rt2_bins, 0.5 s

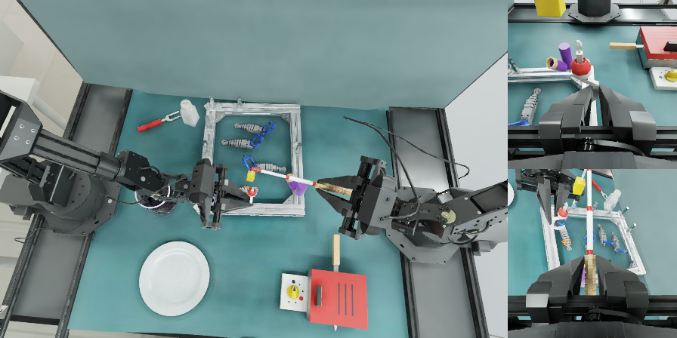R 13 -151 250, 38 80 -47, 90 -18 40, 14. L -3 5 138, -1 -94 -34, -100 0 1, 6. Camera -175 -21 802, 36 2 -93, 7 -100 1

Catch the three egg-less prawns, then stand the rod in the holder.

0 126 129 116 127 129 129 255 128 128 128 128 128 128 255
